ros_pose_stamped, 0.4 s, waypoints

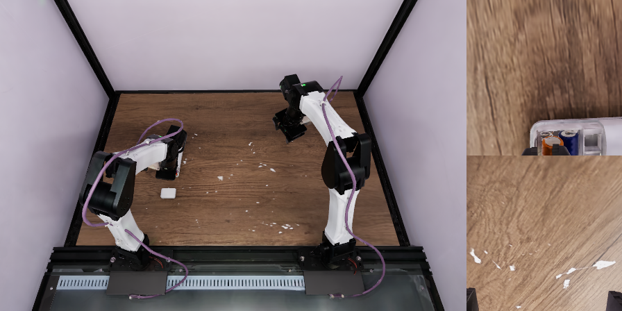R 408 -179 138, 11 11 -99, -85 -51 -15, 60. L 312 255 32, 17 24 -96, 98 -8 16, 5. Camera -177 -1 946, 52 1 -85, 0 -100 -1
right_pose: {position: {x: 0.4075, y: -0.1793, z: 0.1381}, orientation: {x: -0.868, y: 0.491, z: -0.023, w: 0.075}}
right_gripper: {position: 0.0600}
left_pose: {position: {x: 0.3118, y: 0.2554, z: 0.0315}, orientation: {x: -0.719, y: -0.679, z: -0.145, w: 0.029}}
left_gripper: {position: 0.0052}

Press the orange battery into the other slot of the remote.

right_pose: {position: {x: 0.4077, y: -0.1793, z: 0.1381}, orientation: {x: -0.868, y: 0.491, z: -0.024, w: 0.075}}
right_gripper: {position: 0.0602}
left_pose: {position: {x: 0.3077, y: 0.2569, z: 0.0166}, orientation: {x: -0.720, y: -0.678, z: -0.144, w: 0.032}}
left_gripper: {position: 0.0058}
